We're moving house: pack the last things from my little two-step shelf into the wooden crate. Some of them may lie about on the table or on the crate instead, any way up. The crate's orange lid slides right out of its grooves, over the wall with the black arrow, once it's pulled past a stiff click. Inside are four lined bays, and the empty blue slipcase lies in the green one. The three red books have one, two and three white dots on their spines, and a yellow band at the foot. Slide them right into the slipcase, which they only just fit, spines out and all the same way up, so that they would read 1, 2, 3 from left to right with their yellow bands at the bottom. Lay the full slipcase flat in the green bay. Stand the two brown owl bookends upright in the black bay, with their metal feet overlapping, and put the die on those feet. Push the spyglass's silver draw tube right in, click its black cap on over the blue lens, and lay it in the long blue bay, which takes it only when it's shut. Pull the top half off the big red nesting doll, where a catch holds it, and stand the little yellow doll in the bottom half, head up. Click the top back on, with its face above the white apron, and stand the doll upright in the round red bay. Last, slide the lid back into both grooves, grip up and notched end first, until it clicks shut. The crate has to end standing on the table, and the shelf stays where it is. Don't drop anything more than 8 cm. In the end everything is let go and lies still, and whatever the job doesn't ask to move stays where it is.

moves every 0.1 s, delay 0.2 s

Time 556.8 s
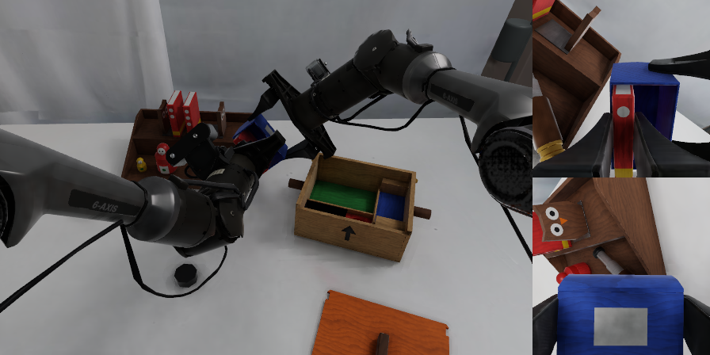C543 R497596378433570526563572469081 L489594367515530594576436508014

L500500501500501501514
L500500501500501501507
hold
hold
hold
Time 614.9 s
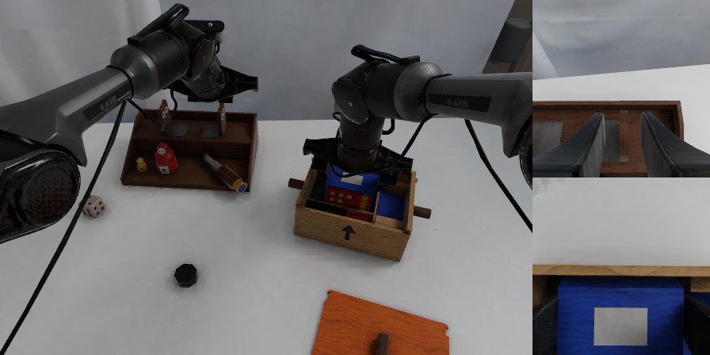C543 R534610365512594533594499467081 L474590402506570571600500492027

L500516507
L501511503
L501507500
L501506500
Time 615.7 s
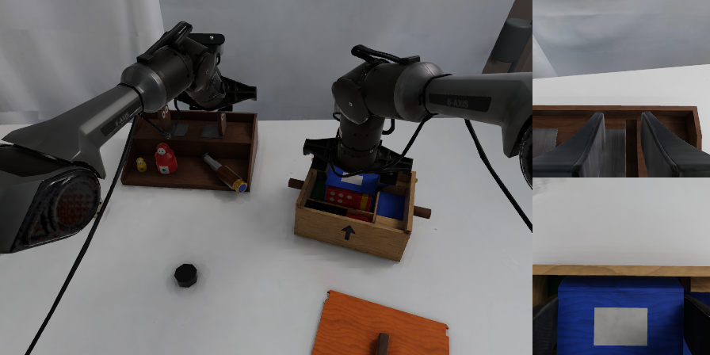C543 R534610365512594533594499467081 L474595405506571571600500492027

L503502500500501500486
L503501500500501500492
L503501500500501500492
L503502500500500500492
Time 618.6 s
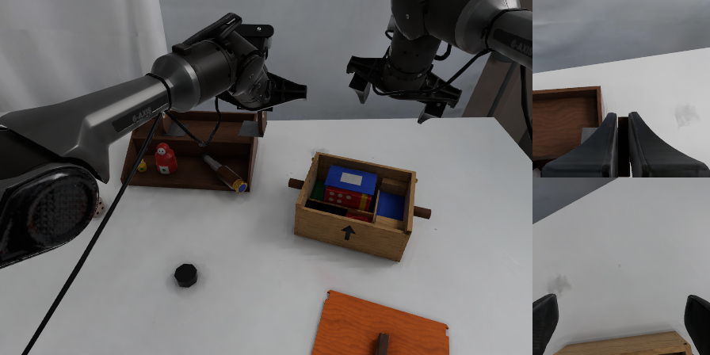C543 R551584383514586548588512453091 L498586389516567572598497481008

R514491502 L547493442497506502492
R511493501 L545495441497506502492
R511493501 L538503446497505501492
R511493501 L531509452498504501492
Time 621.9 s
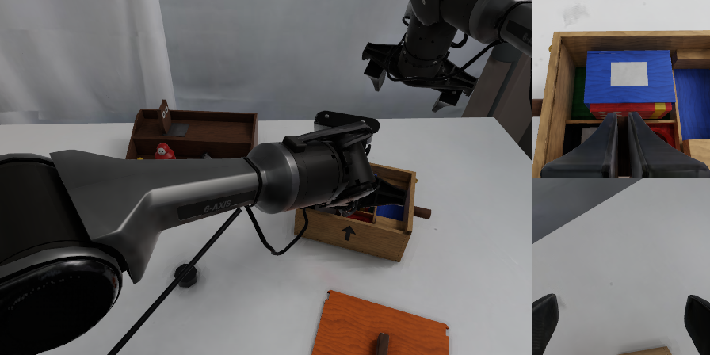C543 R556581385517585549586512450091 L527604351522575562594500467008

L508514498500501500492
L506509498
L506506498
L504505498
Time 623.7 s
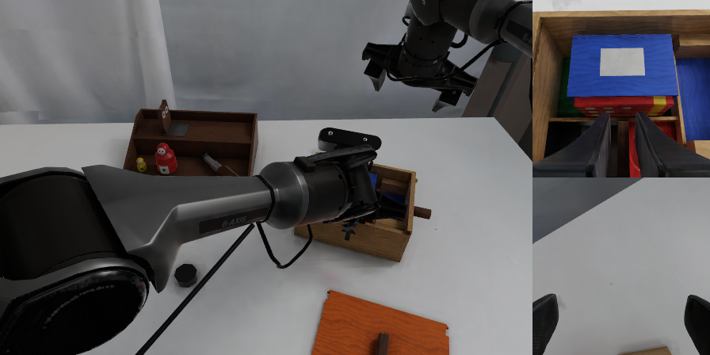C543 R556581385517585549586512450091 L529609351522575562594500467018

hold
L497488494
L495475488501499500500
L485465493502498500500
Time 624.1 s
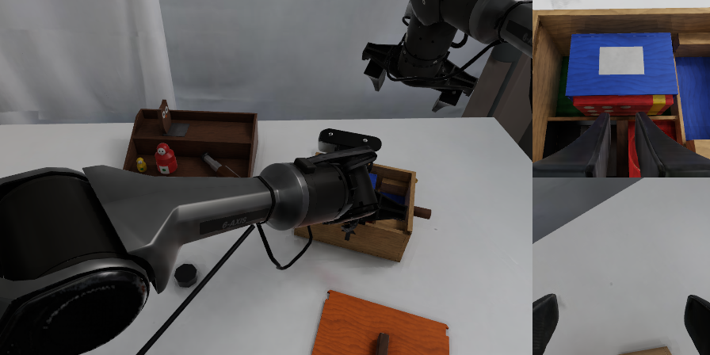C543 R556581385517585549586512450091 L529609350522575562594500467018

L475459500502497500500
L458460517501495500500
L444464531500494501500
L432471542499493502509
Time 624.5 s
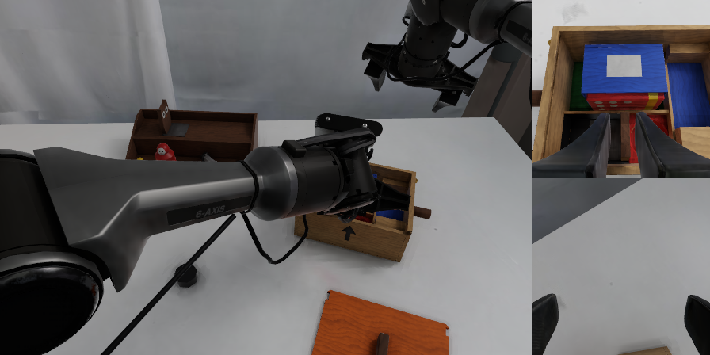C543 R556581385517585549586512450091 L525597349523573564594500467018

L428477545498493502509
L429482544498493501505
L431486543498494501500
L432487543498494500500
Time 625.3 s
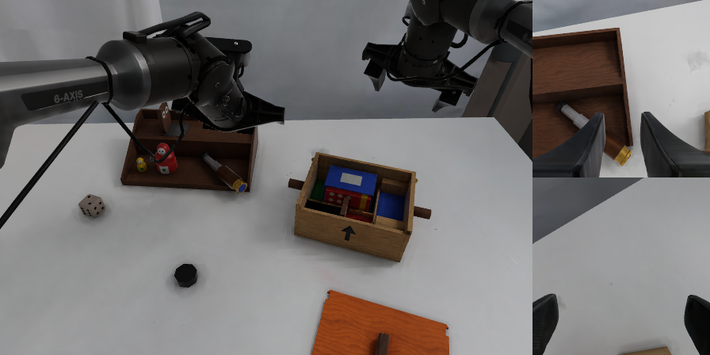C543 R556581385517585549586512450091 L481584378512574566598501481026

L433500543497494500500
L439506538497495500500
L444510534497496500500
L455512527498497500500
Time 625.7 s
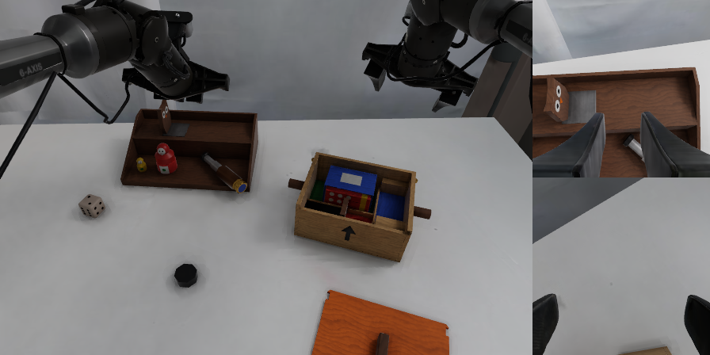C543 R556581385517585549586512450091 L462583392508574566599501487026

L464511522498498500500
L480507512
L492503505
hold
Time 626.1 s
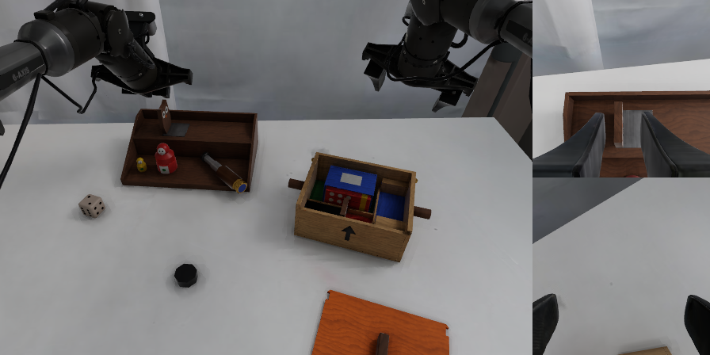C543 R556581385517585549586512450091 L446586402505575566600501491026

hold
hold
hold
hold
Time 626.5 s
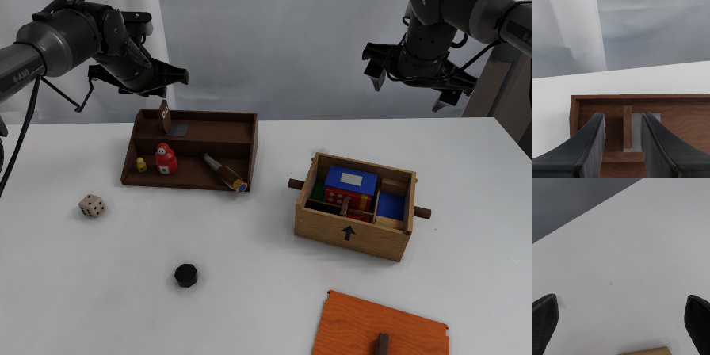C543 R556581385517585549586512450091 L445586402505576565600501491026

hold
hold
hold
hold
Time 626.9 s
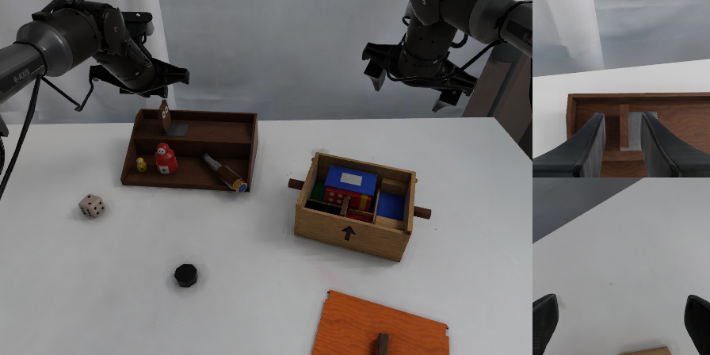C543 R556581385517585549586512450091 L446587402506576565600500491026

L502507503
L503514506499500499500
L503518509
L503520511
L502518510
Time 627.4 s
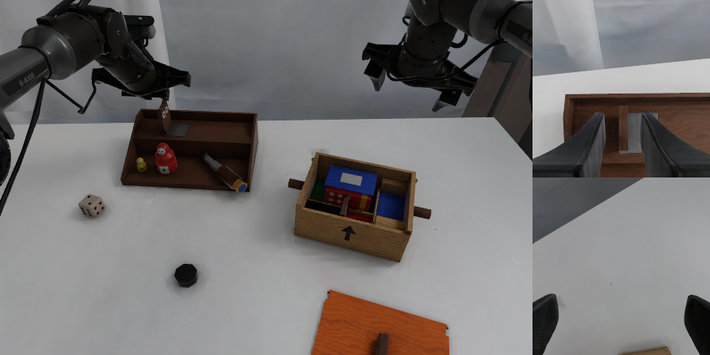C543 R556581385517585549586512450091 L446590404506576564600500491026

L501517509
L500510506
L500504503
hold
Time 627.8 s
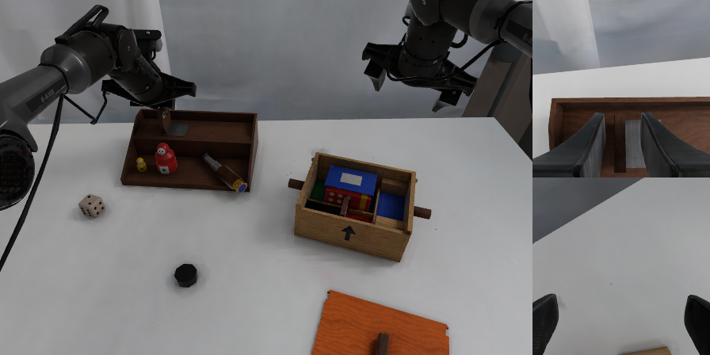C543 R556581385517585549586512450091 L447596406506577564600500491026

L500497501
hold
hold
L500500500500500500473
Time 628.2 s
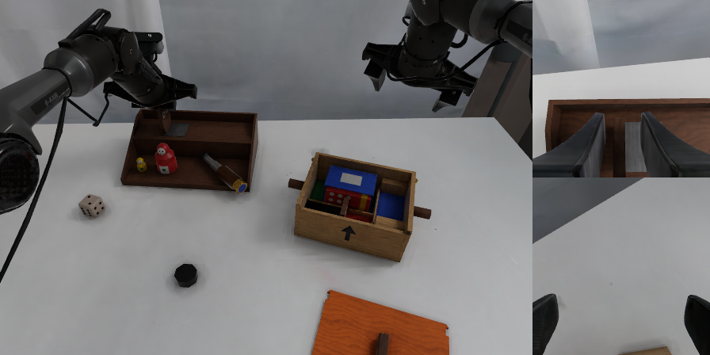C543 R556581385517585549586512450091 L447596407506577564600499491026

L500500500500500500473
L500500500500500500487
L500501499500500500492
L500500499500500500492
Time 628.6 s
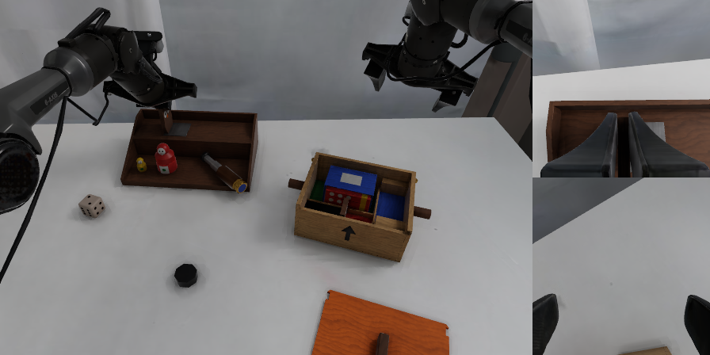C543 R556581385517585549586512450091 L447596407506577564600499491008

L500500500500500500492
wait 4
L499490499
L499479499
L513474489501501501492
L527472481502502502492
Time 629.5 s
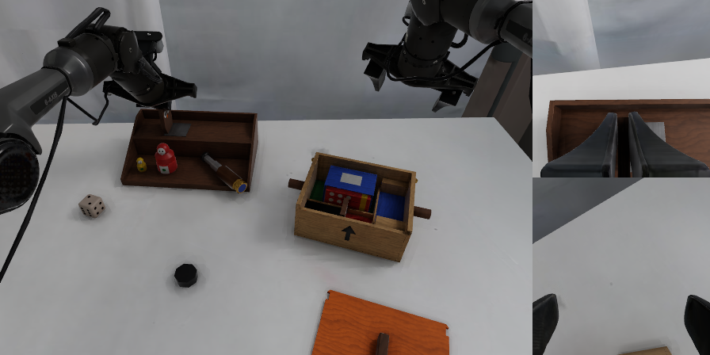C543 R556581385517585549586512450091 L447595407506577563600500491008

L544475470502504502492
L559474464503506502492
L565473460504507502492
L564474459505506502492
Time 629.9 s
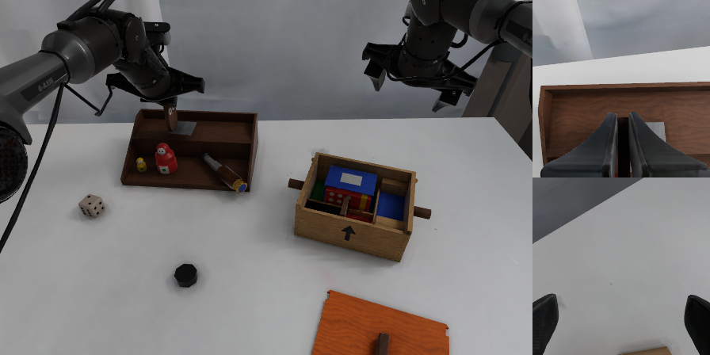C543 R556581385517585549586512450091 L454590399506579561599501488008

L562477458505506502492
L561480458505505501492
L561485458504506501492
L562489458504506501492
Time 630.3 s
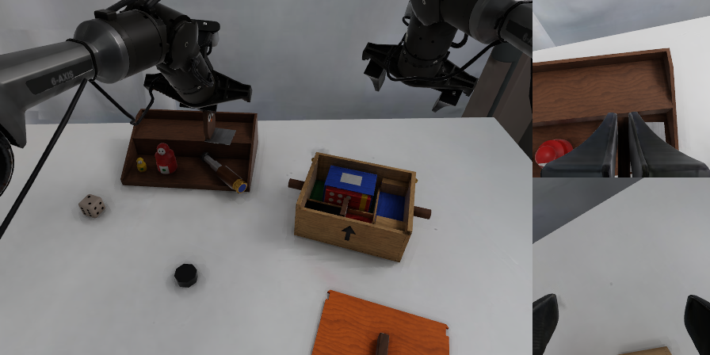C543 R556581385517585549586512450091 L475585384509578562598504481008

L562494458504506502492
L561498457504505502492
L557500457503505502492
L554501458503505502492
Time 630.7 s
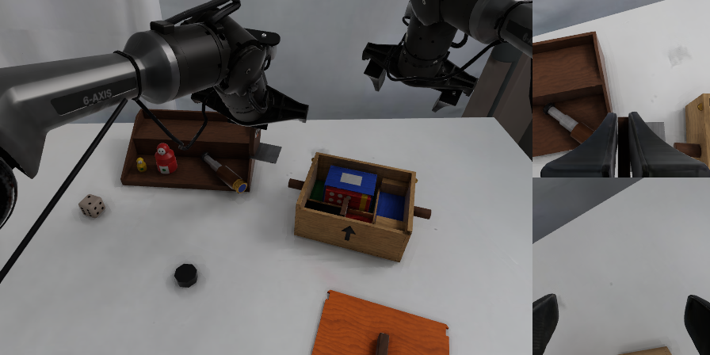C543 R556581385517585549586512450091 L499584368512577563596507473008

L545504465502504502492
L537508472502502503492
L522516485
L510520495
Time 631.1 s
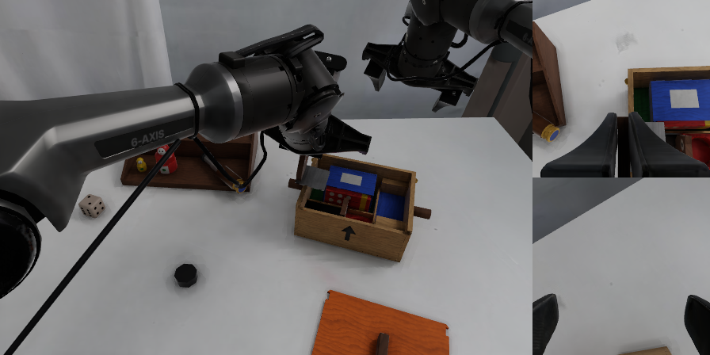C543 R556581385517585549586512450091 L514585356515576563594509468008

L503514501
L501507504
L502500503
L502498503
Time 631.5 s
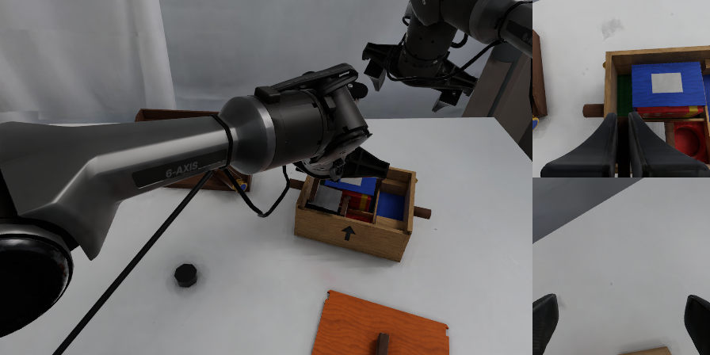C543 R556581385517585549586512450091 L518591353513576563594511468008

L502497503
L502497503
L501498503
L501499502
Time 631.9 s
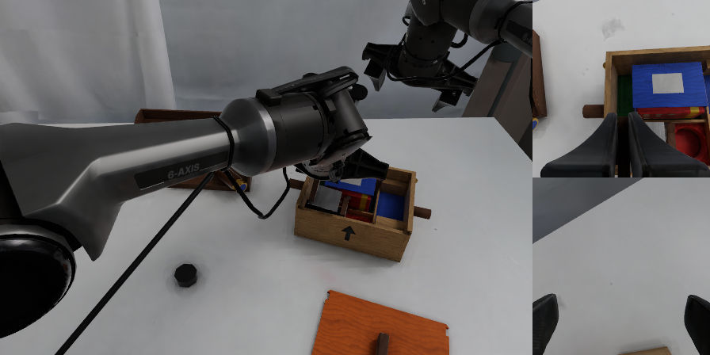C543 R556581385517585549586512450091 L518591353513576564594511468008

hold
hold
hold
hold
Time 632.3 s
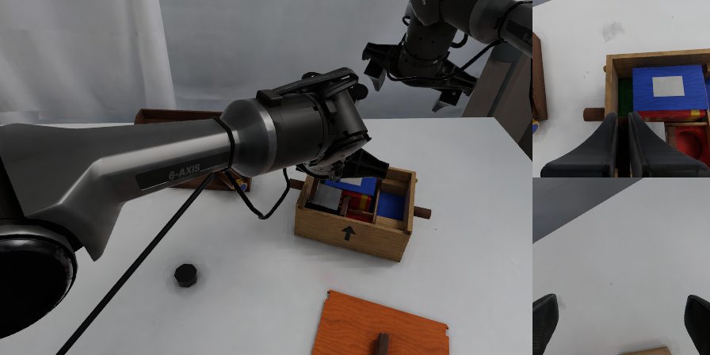C543 R556581385517585549586512450091 L518591353513575565594511468008

hold
L500502501
L500505502
L501510500
L502514497
L501516495499500500492
L500516495
L501515495
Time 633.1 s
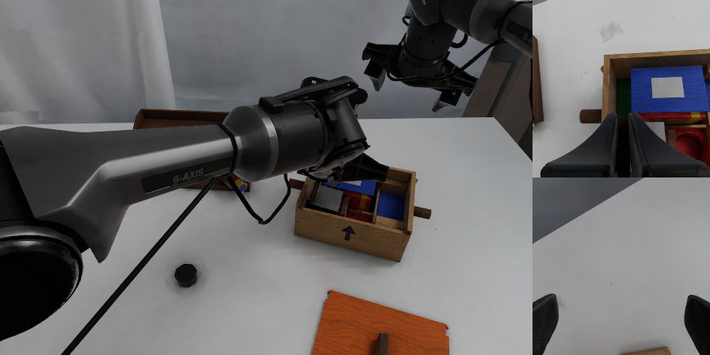C543 R556581385517585549586512450091 L519594354513575565594511468008

L502514495499501501492
L501514495
L501515496
L500516499498500501492
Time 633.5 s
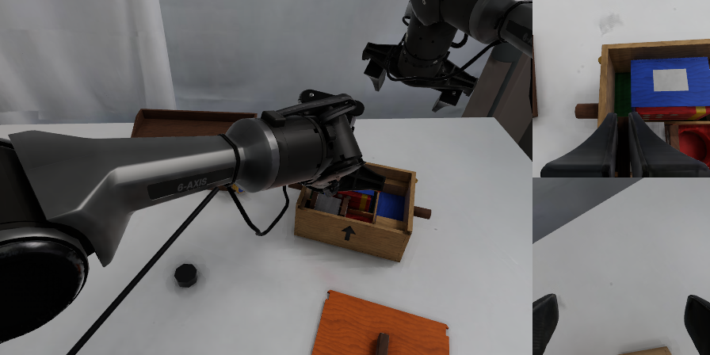C543 R556581385517585549586512450091 L518597353513575565594510469008

L499517501
L499518501
L499517502
L500518500
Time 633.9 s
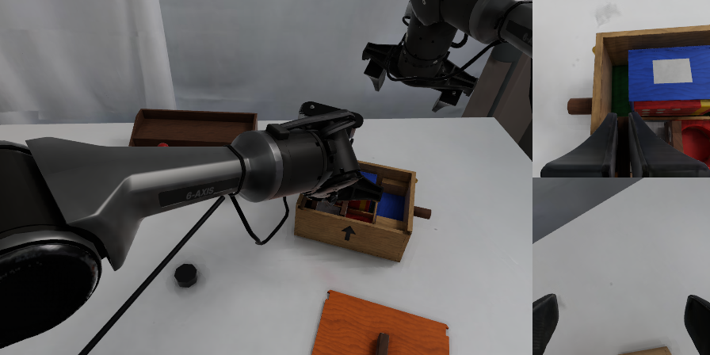C543 R556581385517585549586512450091 L519601353513576564594511468008

L500519499
L499515498
L499509498
L498504498
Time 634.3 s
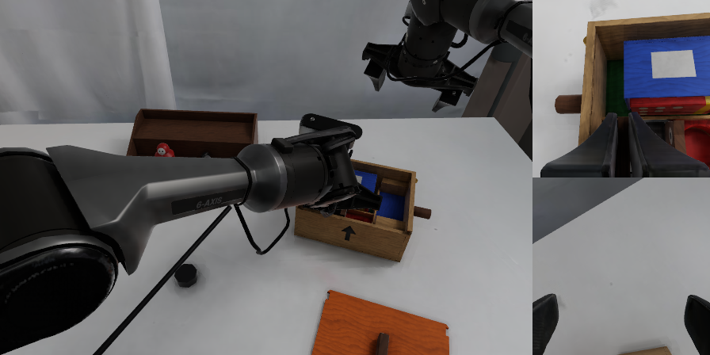C543 R556581385517585549586512450091 L519606354513576564594510468008

L498502499
L498502499
L498502499
L498502499
L498502499
hold
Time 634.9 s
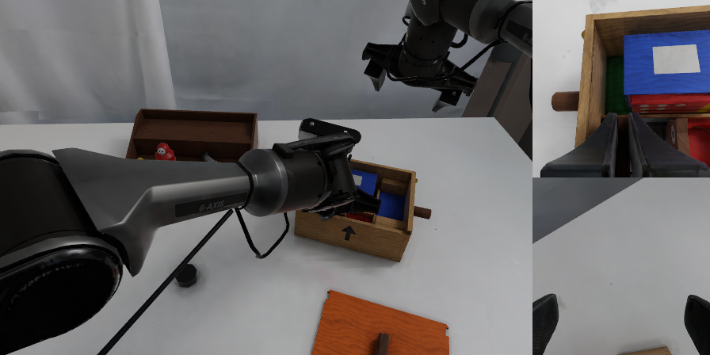C543 R556581385517585549586512450091 L519608353513576564594511468008

hold
L500501499500500500514
L501501498499501500507
L500491493
L500479488501501499500
L493469486
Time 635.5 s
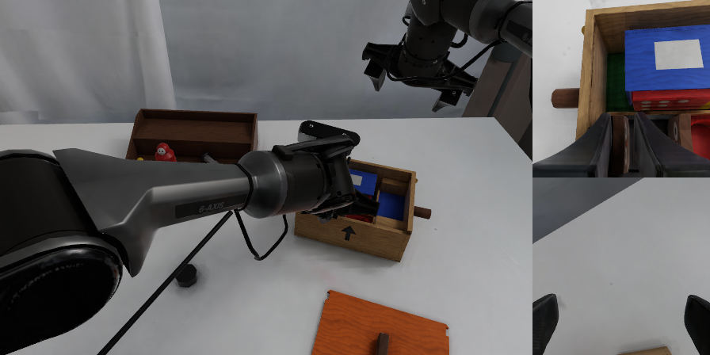C543 R556581385517585549586512450091 L519608353513576563594511468016

L487462485
L468460493497500500500
L451460499494500501500
L435468504491500502534
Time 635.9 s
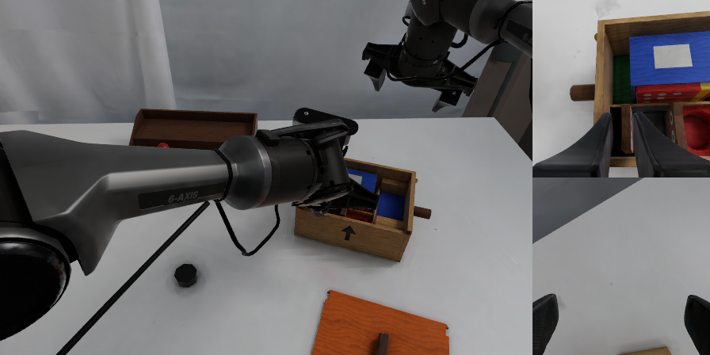C543 R556581385517585549586512450091 L516599349515576564594510466015

L426476507490500503534
L423489507490500503521
L423498506489501503500
L424505505489501502500
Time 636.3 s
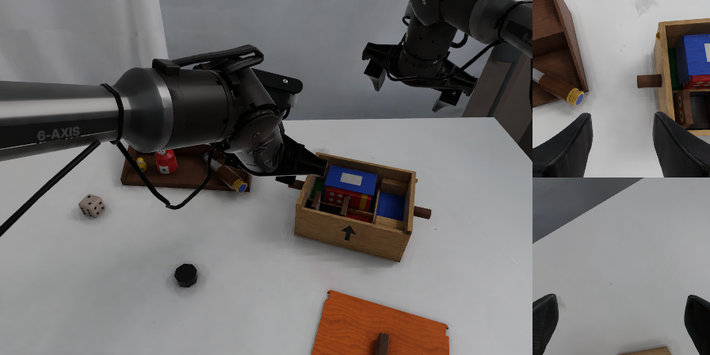C543 R556581385517585549586512450091 L496589351514581557593509465047

L426507505489502502500
L427508505489502501500
L427508505490503501500
L426510505489503501500
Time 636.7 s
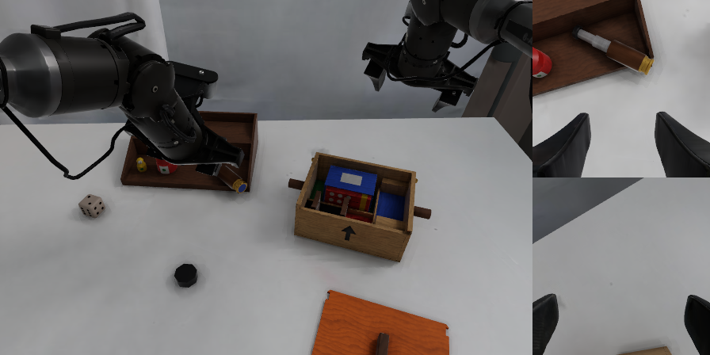C543 R556581385517585549586512450091 L469590354511588547593507464048

L427513504489503501500
L431521504489503500500
L435529505490502500500
L445535505491502500500
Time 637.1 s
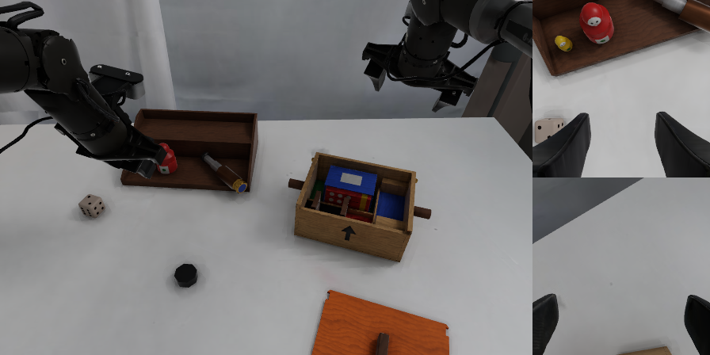C543 R556581385517585549586512450091 L440595356510593535592504462048

L453537505492502500500
L464532505494502499500
L472526505496502499500
L485515504498501498500
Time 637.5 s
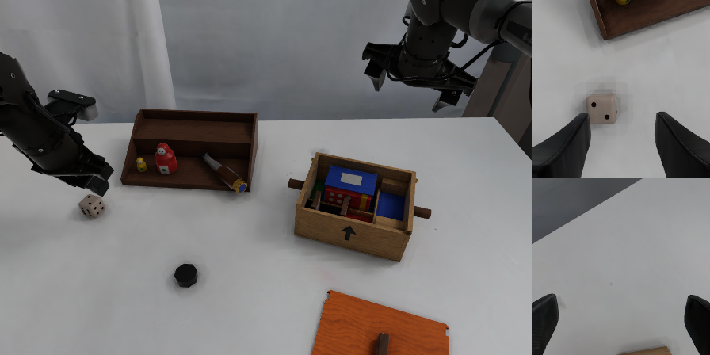C543 R556581385517585549586512450091 L423605357509596527592502461048

L495506504
L501500505
L503498505
L503499505
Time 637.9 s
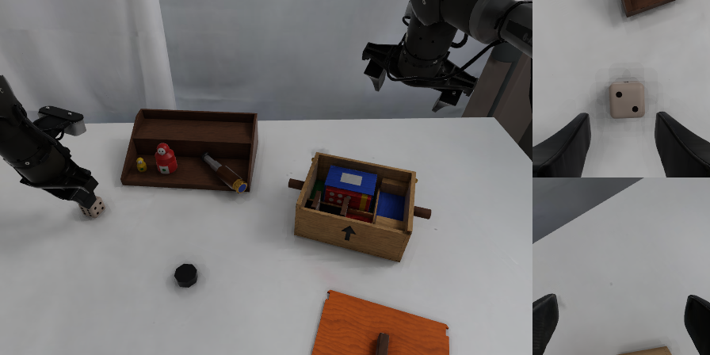C543 R556581385517585549586512450091 L417611356510597523592500460048

L502500503
hold
hold
hold
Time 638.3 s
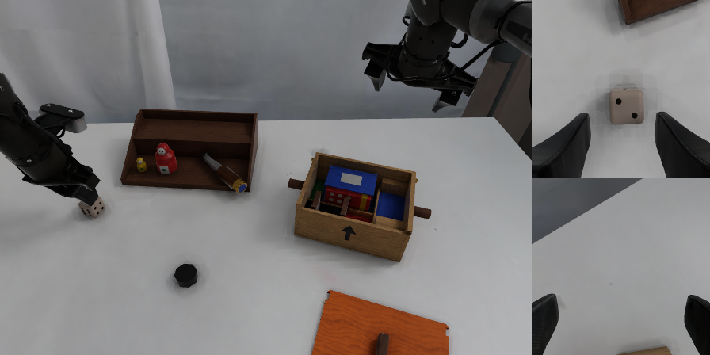C543 R556581385517585549586512450091 L418611358511596524592500460048

hold
L503508501500498501500
L506517503500497502500
L507522504500496501500
L507525503
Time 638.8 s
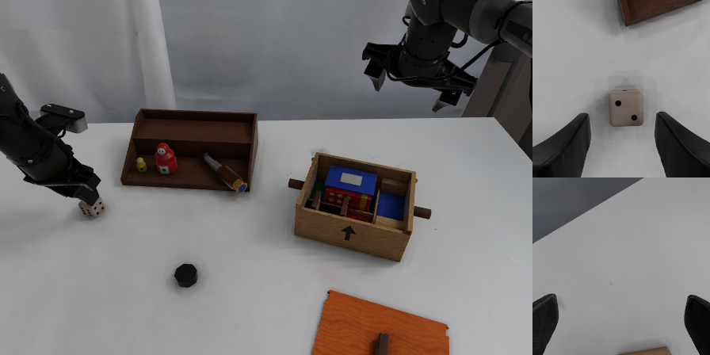C543 R556581385517585549586512450091 L418612359511596525592499462048

L504524502
L503522501500501500500
L502514500
L502508499
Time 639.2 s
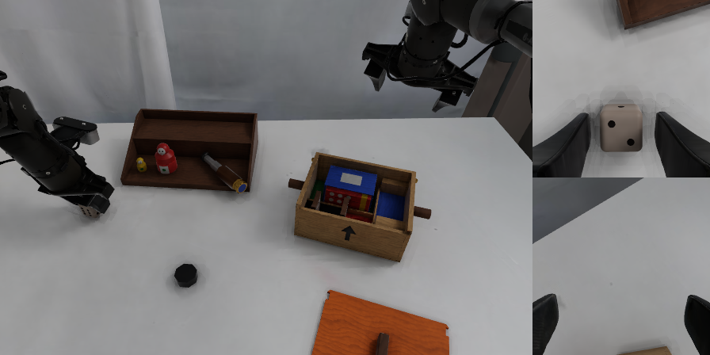C543 R556581385517585549586512450091 L420619360510596525593499464048

L502503499
L501502498
L500501498
L498500498499499500500
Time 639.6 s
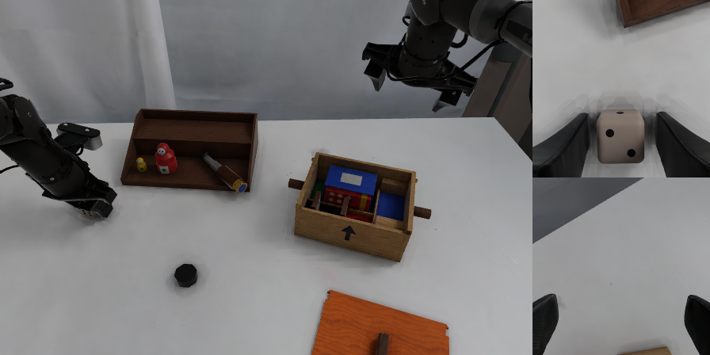C543 R556581385517585549586512450091 L420621360511596525593499463048

L498500499499499500460
L498499499499500500460
L499500499499500500465
L499500498499500500470
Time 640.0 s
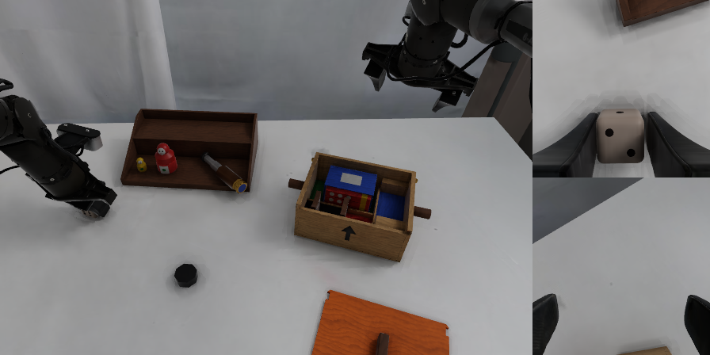C543 R556581385517585549586512450091 L420621360511596525593499463030

L500500499499500500471
L500500499499500500471
L500500498
hold
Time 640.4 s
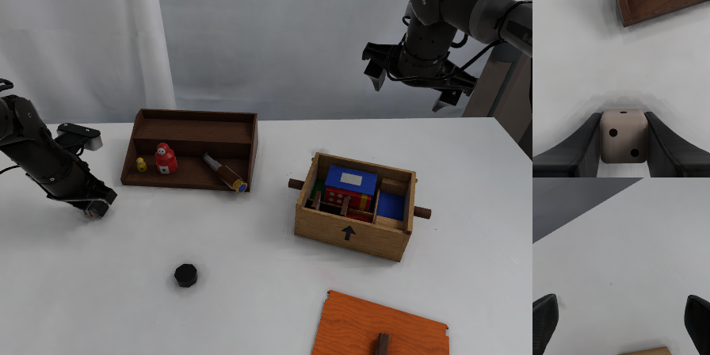C543 R556581385517585549586512450091 L420621360511596524593499463030

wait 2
L502488498500502501490
L504477496500504501490
L525478489500505501490
L545481484502505501490
L564489478502504500490
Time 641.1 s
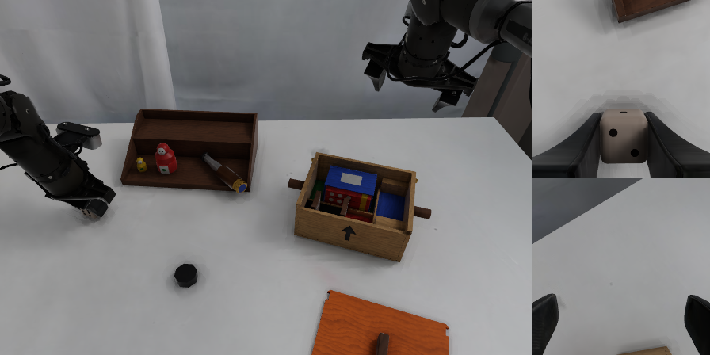C543 R556581385517585549586512450091 L421619358511597522592498462030

L573496474502503499490
L574497475503502499490
L573496475503502499490
L573496475504502499490
